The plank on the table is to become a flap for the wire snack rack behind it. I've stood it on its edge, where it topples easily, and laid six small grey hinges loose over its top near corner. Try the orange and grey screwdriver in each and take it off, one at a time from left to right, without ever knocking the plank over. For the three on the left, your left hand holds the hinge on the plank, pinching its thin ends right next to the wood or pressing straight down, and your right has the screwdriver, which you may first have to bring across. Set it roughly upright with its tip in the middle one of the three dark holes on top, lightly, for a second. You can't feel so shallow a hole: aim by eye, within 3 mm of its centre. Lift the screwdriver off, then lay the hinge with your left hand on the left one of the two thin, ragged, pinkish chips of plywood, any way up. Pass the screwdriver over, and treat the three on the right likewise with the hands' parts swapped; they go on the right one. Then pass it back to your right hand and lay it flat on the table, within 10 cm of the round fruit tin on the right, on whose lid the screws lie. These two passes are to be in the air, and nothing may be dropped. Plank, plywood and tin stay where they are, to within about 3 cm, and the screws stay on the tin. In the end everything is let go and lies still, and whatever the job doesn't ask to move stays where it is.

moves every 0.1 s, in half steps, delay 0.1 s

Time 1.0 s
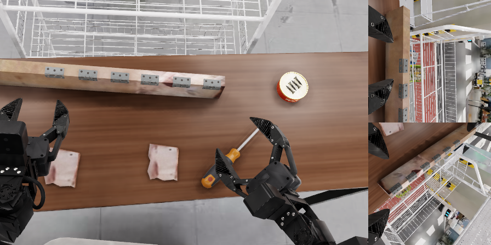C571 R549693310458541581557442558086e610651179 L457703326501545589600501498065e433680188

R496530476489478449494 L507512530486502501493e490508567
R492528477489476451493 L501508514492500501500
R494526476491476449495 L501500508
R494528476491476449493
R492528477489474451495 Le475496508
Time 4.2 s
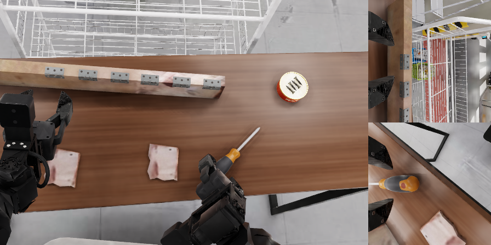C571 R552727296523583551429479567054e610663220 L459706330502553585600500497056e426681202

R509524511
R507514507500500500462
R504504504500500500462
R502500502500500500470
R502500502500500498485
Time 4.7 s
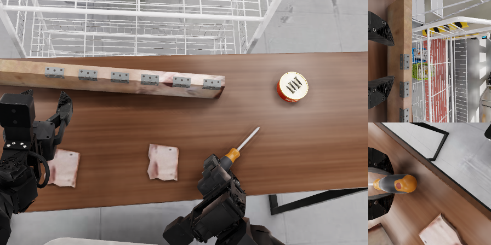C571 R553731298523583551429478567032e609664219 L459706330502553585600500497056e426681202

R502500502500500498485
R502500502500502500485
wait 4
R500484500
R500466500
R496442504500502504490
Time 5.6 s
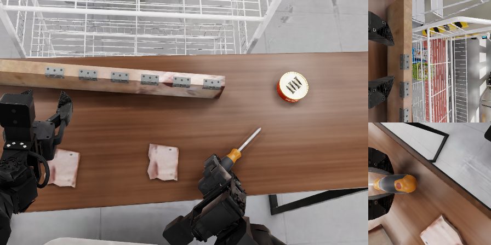C571 R554730298524583550430479568032e609664220 L459706330502553585600500497056e426681202

R494430505501504508490
R485416509498512524490
R479408510493522539490
R480398518494528545490
R478400518494528547490e501498506
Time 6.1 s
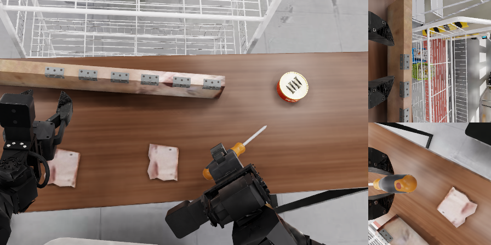C571 R551712299512589543444470578032e612661223 L459706330502553585600500497056e426681202

R478404520496528547490e495504509
R476408518494528547490
R474416524492528547490
R473418535494528547490
R472428545494530547490e484502544
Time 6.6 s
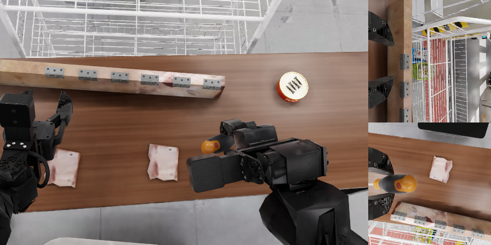C571 R545690303484592535481462591032e609663227 L459706330502553585600500497056e426681202

R471434553494530547490e484498550
R474444563494528545490
R470452569494528545490
R469464577492530547490e456516542
R467468583492530547490e456512542
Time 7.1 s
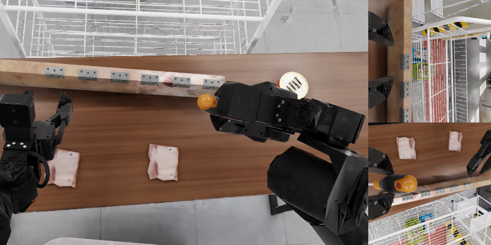C571 R537677317456582536520470593032e600666237 L459706330502553585600500497056e426681202

R472472587492530545490
R466474587490528547490
R471480577490526541490e433516532
R474482569493524537490e444510527
R482484550496516526490
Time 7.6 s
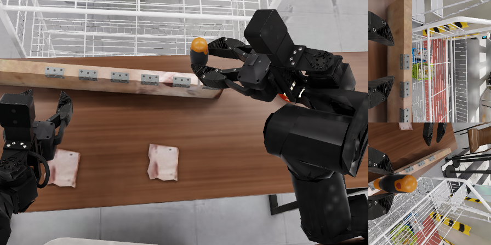C571 R529671338437564544551492586032e585671245 L459706330502553585600500497056e426681202

R487490533496510518490
R496492518499506508490
R499496506
hold
hold
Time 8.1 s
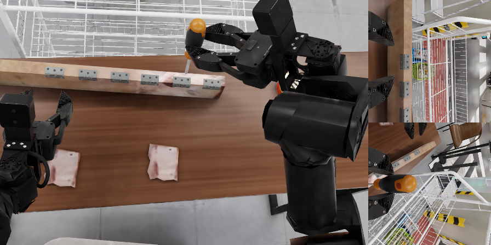C571 R527670343433558547557499582032e580672247 L459706330502553585600500497056e426681202

hold
Re528490501
Re555478503
R506498499e569470504
Re569466504
R510502501e575458503
R518504502499504494490e579452503
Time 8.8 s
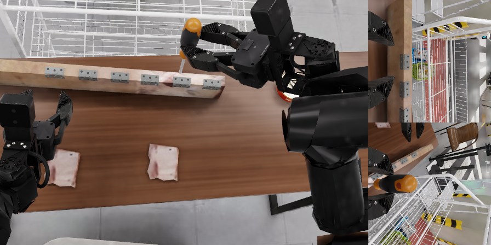C571 R525669343431556545555501583032e590667248 L459706330502553585600500497056e426681202

R523504506499506494490e583444503
R521504506501506494490e589436502
R510504501e600420501
R508500501e612404500
R508498501e615394502
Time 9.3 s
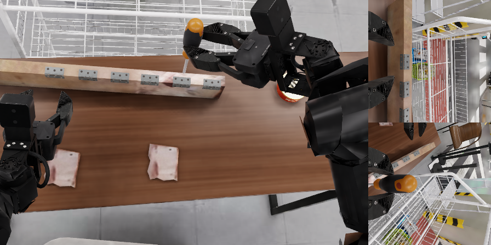C571 R526670343433558546556499583032e600661248 L459706330502553585600500497056e426681202

R510498501e608388500
R512498501496506502490e600384499
R516498501496508502490e588384498
R520498502494510503490e574388497
R522500504494510503490e558398499
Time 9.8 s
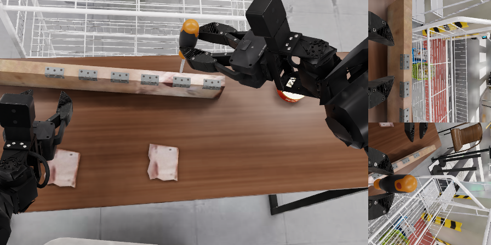C571 R524670343431557545553497585032e615644249 L459706330502553585600500497056e426681202

R523500508496510500490e540414498
R519498506496510502490
R521494508496512502490
R519494506494514505490
R518496504494512505490
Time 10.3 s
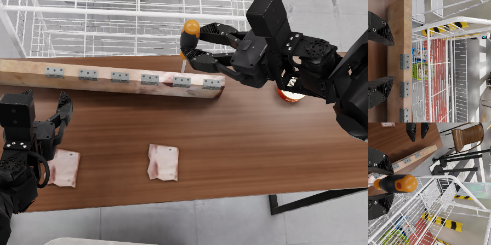C571 R525670343432558545553497584032e622631250 L459706330502553585600500497056e426681202

R512498501496508502490
R504498502
hold
hold
hold
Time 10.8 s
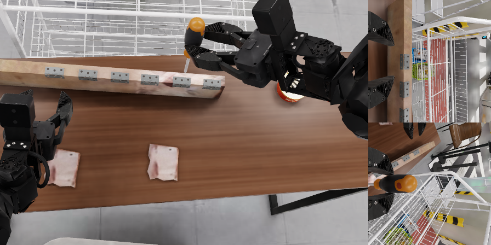C571 R527670344433558547557499582032e623630250 L459706330502553585600500497056e426681202

hold
hold
hold
R486500499
R470500501500498500490
R434498500500494502490
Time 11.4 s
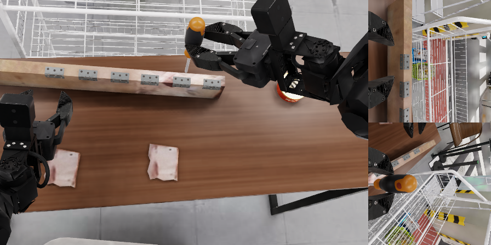C571 R526670344434558547557499582032e621631251 L459706330502553585600500497056e426681202

R414498502502492502490
R390496502502490504490
R378496503500492504490 Le486496505
R370494502500490504490 Le484496505
R370494502502490502490
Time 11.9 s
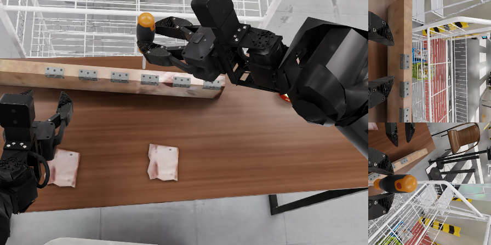C571 R502670344430557543552499585032e608638263 L459706330502553585600500497056e425680202

R374498505502492502490
R374500501500492502490
R388506502 L503508508
R398508501500496502490 L502514518
R420512501 L503518530
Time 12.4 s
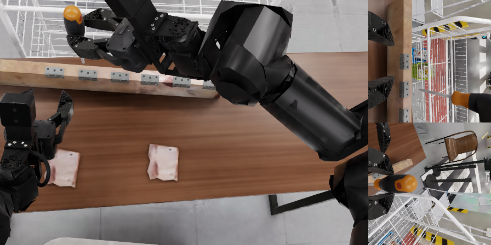C571 R472671346427556540547499588032e586642275 L459707331502553585600500497056e424680203

R432510500 L503520538
R450506503 L503518532e493498531
R462504499 L500514522e488496523
R480500502 L499508510
R490498499 L500502504
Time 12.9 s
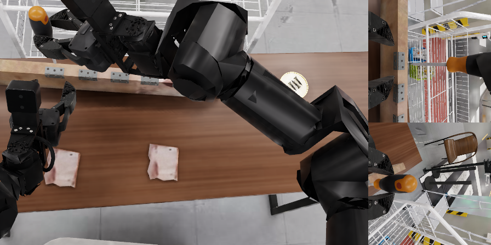C571 R459673346427556539547499588032e575643278 L459711338502553585600500497056e424680209

R496496500
R496496500
R496496500
R496496500
hold
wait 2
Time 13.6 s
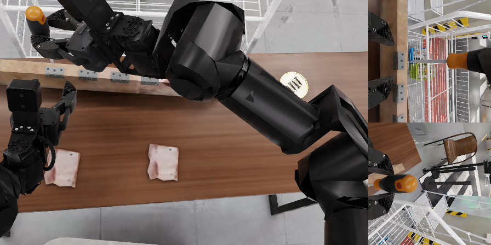C571 R458673346427555539547499588032e575644279 L459711338502553585600500497056e424680209

hold
R500510498 L499506510500502500494
R498522496 L500514520500502500494
R499532494 L500514522500500502492
R502532496 L502512518500500500494
R502518500 L503506512500500500477
R504510500 L500502504500500500479
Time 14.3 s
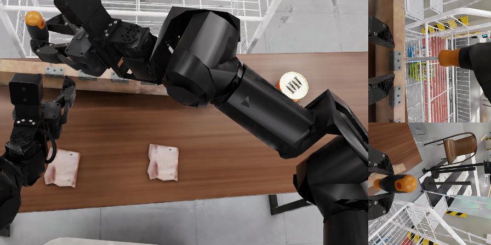C571 R457677345426555539547499588032e575645278 L459714342502553585600501497046e424680212

R504504500 L502500500500500500484
R502504500 L500500500500500500489
R502504500 L502500500500500500489
L502500500500500500489
hold
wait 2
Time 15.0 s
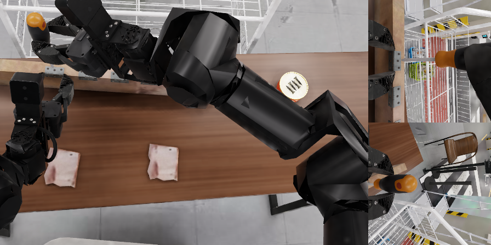C571 R458678346426555539547499588032e575646277 L459714343502553585600501497039e424680213

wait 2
R502504500
R502510498
R502512498
R500510498
R500508500
R500508500
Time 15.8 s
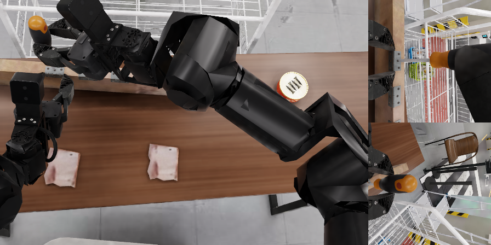C571 R458680345426555539547499588032e575646277 L459714343502553585600501497039e424680213

R502506500
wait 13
R500496500
R500492500
R500478502
R500462502
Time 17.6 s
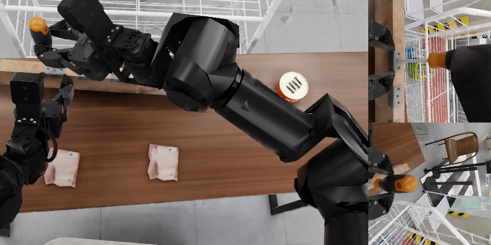C571 R458680345427556539547500588032e575646277 L459714343502553585600501497039e424680212

R496456502 L499492492
R494458501 L499484484
R494474499 L496482456
R492482499 L492486434e479494446
R492490499 L494504412490484497490
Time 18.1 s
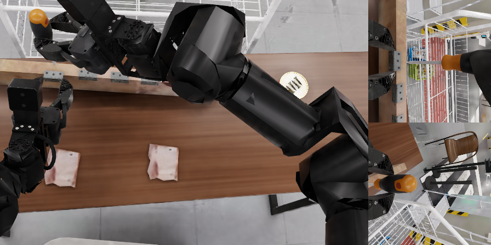C571 R459675346427556539547499588032e575644278 L460711337502552585600501497039e425680208

R492490499 L495512404484468495490
R494492499 L503520403479460492490
R498496500 L500528408477456490490
L500530412477454490490e573504461
L500532410475454490490e559498466
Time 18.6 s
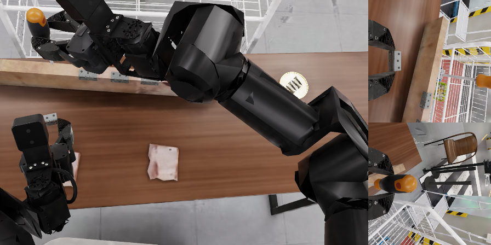C571 R458674345427555539547499588032e575644278 L458715314479566572596498529039e440683194

Re505490506 L503532417477458492490
Re505490506 L505532421479460492490
R504504504 L503536445486472495490e509496485
R502504502 L505540469492486497490e483500493
L501538486496496500490
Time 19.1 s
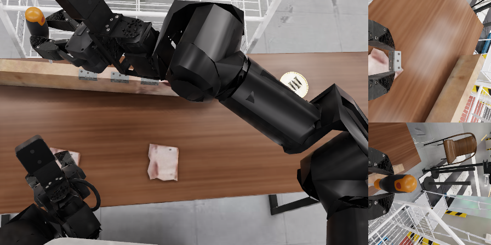C571 R458673345426555539547499589032e575643279 L458723296463578550581500559039e451682188

L502534496
L500522498e478502504
L500508496e480502506
hold
hold
